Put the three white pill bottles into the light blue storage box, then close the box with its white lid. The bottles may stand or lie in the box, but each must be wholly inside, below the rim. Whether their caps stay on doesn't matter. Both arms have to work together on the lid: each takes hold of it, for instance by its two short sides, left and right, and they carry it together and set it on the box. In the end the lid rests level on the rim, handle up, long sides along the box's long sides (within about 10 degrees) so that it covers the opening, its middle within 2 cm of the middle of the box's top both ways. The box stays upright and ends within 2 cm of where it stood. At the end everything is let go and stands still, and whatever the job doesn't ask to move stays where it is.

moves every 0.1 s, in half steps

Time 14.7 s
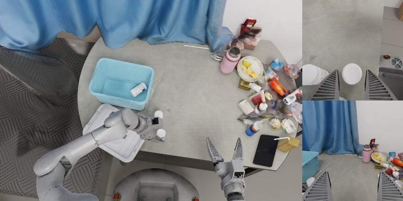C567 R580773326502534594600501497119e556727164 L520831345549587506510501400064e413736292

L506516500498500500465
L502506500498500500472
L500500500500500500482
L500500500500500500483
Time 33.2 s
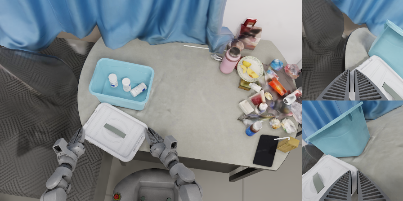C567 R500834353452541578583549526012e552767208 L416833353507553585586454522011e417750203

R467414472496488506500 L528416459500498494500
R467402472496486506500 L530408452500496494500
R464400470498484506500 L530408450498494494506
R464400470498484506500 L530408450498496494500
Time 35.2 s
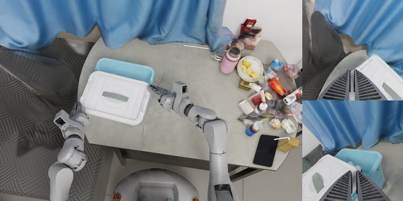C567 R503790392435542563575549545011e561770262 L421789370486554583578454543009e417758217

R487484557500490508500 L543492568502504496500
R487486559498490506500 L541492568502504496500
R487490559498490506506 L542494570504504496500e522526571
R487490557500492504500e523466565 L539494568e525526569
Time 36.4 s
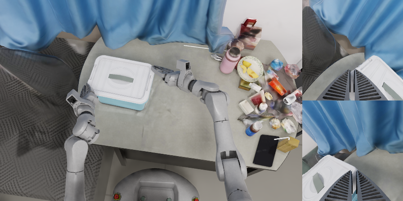C567 R507795422432542560572549549009e567755289 L427795396483554582576453546009e426767244

R480512491500496504500 L532516506502506496500
R477508489500496506500 L530514504502506496500
R477508489498496506500 L530512504500506496500e520508499
R477510487498494504506 L532512504500506496500e522510501
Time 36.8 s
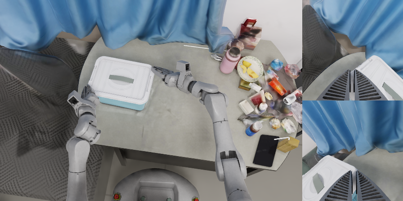C567 R507798423431541560572549549009e567755289 L427798397482554582575454547009e427768243

R477506489498494504500 L532510508502508496500
R480504491498496504500 L534508508502508496500
R479500489498496504500 L532504506502508496500
R477496487498496504500 L532502504502506496500
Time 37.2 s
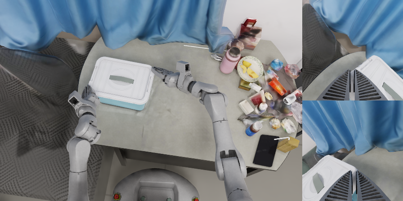C567 R507800423431542560572549549009e567754290 L427800397483554582576454546009e428769243

R477496487498496504500 L530500504502506496500e512504499
R477496487498496504500 L532500504502508496500
R477496487498496504500 L532498504502508496500
R477496487498496504500 L532498504500508496500
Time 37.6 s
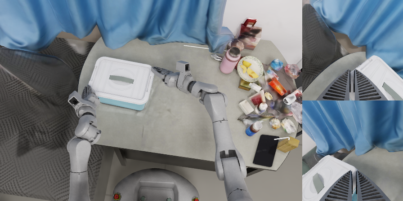C567 R507800423432542560572549549009e567754290 L427800397482554583575453546009e429769243

R477496487498496504500 L532498504500508496500
R477496487498496504500 L532498504502508496500
R479496487498496504500 L534498504502506494500
R479496487498496504500 L532498504502506494500
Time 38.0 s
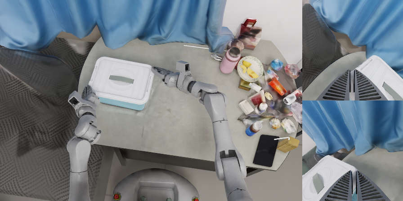C567 R507800423432542560572549549009e567754290 L427800397483554582576454546009e429769243

R477496485498496504500 L532498504502506496500
R477496485498494504500 L532496504502508496500
R479500485498494504500 L532496504502508496500
R479498485498496506500 L532498504502508496500
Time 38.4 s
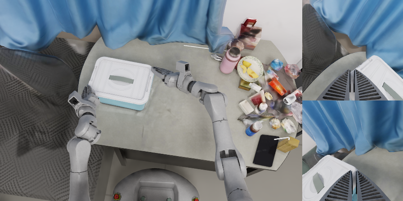C567 R507800423431542560572549549009e567754290 L427800397482554582575454546009e429769243

R479496487498496506500 L534498504502508496500
R479496487498496504500 L534496504502508496500
R479494487498496504500 L534496504502508496500
R479494487498496504500 L534496504502508496500
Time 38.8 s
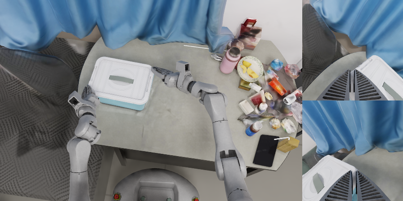C567 R507800423431541560572549549009e567754290 L427800397482554582575454546009e429769243

R479496487498496504500 L534496504502508496500
R479496487498496504500 L534496504502508496500
R485502489498498504514 L524500505502506496514
R492508492 L514504503502504498500
R498502494500500502510 L500502502500500500509
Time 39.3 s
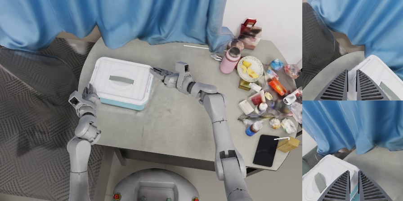C567 R506800422431541559572549550021e567755290 L428800398484553583576453545021e429769243

R506494500 L488496503498496502500
R518480499498502500519 L480478495498498502519
R526468497498502500518 L479466487500500500518e508504496
R536450490498500500526 L473448471500502500525e507504484
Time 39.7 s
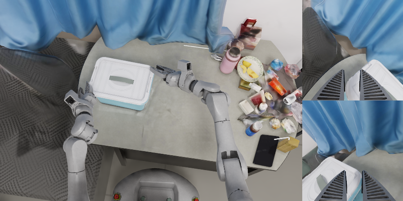C567 R508796422431541560572548550038e568755289 L424796397482553583575453547038e429769243

R541444482498500502518 L472442457500502500518
R539446484498502502522 L470446455500502502522
R531458484500502500515 L470458459498500502515
R519474487500500500513 L479472471498500502512e510504492
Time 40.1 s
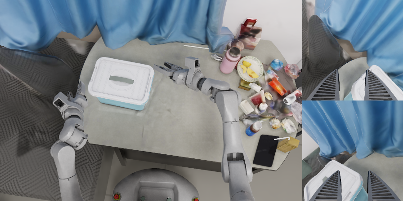C567 R515785420431541560572548549066e573756288 L417785389482554583575453547067e428769239

R512488491498500500507 L491484482500502502507e518508497
R506496494 L502494494
R504496498 L502496498
R504498500 L502498500
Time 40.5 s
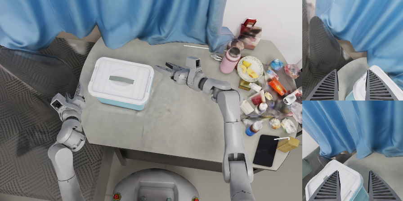C567 R516784418431542560572548549072e574756288 L415784387482553583575454547072e431769238

hold
hold
hold
hold
hold
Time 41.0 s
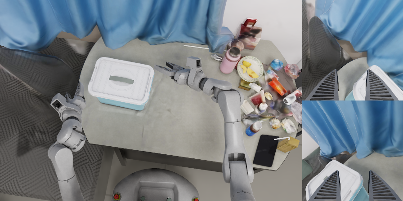C567 R517783418431542560572549549072e574756288 L416783387482553583576454546072e431769238

hold
hold
hold
hold
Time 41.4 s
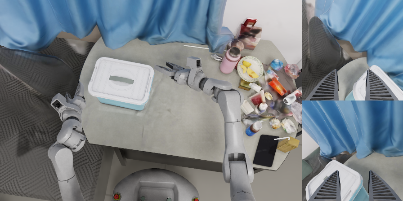C567 R517783418431542560572549549072e574756288 L416783387482553583576454546072e431769238

hold
hold
hold
hold
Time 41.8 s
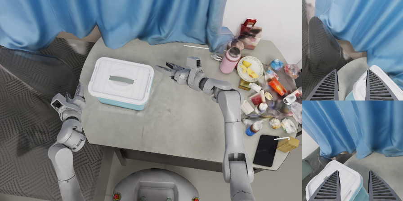C567 R517783418431542560572549549072e574756288 L416783387482553583576454546072e431769238

hold
hold
hold
hold
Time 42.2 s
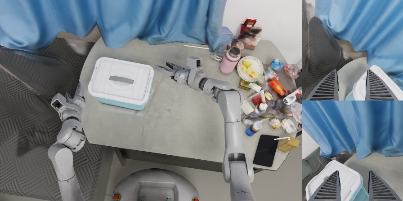C567 R517783418431542560572549549072e574756288 L416783387482553583576454546072e431769238

done
